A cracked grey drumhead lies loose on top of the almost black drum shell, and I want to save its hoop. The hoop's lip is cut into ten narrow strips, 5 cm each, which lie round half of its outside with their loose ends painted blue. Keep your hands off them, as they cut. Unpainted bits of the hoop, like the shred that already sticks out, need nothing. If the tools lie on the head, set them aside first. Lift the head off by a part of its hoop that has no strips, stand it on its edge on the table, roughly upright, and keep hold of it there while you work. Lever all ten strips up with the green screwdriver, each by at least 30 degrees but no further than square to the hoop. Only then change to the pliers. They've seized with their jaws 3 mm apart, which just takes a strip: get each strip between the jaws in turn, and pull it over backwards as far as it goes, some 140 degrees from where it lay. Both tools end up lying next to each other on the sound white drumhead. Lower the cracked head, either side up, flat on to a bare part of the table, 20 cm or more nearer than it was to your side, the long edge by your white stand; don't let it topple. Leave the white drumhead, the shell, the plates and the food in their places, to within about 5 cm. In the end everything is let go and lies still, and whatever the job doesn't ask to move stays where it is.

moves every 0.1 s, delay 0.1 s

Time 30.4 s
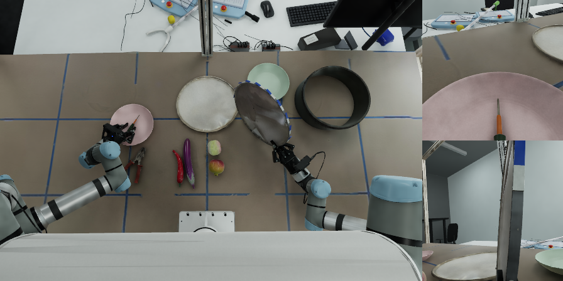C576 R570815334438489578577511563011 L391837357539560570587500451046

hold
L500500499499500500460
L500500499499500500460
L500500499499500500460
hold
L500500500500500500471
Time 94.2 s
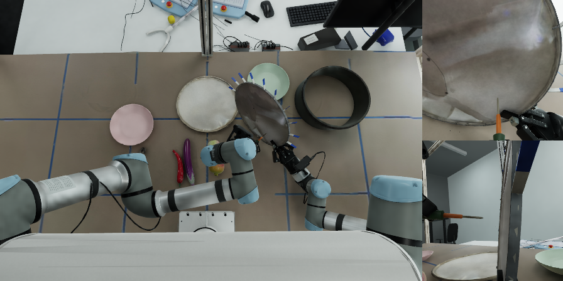C576 R570815334438489578577511563011 L544795326563569534570468436015

L388528581507493510490
L413520562505494508490
L417517557505494507490
L442511539503496505490
L462506525502498503490
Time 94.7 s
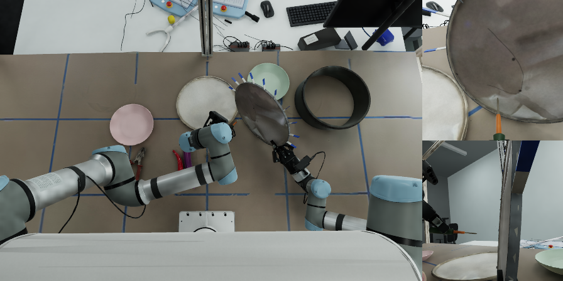C576 R570815334438489578577511563011 L517802346555572542576478439015

L478503514
L489501508
L495500504
L498499503
L499499502
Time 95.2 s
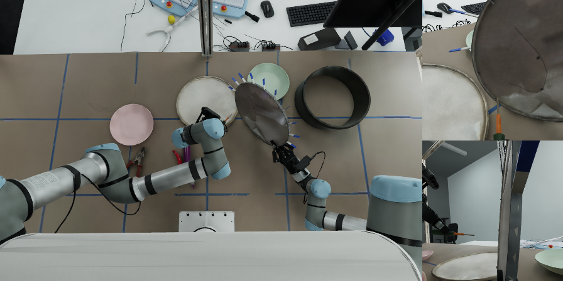C576 R570815334438489578577511563011 L510803350553573544577481439015

hold
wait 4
L498504505
L490516519503501500490
L476532540507502500490
L457550563511503500490
